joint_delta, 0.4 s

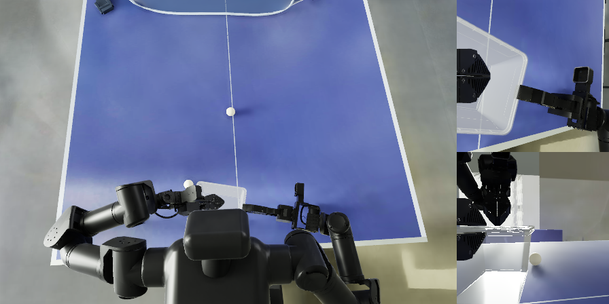R joints 42 -32 -22 -122 -108 72 22, 188 -98 125, 20 98 -2, 0 -2 -100, 9. L joints -22 60 -30 -159 60 66 -14, 210 0 146, 9 -72 -69, -99 -10 -1, 0. Camera 36 -43 1277, 31 0 -95, -4 -100 -1

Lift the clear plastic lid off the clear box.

R546442478439387444384491 L483516475506514491511500
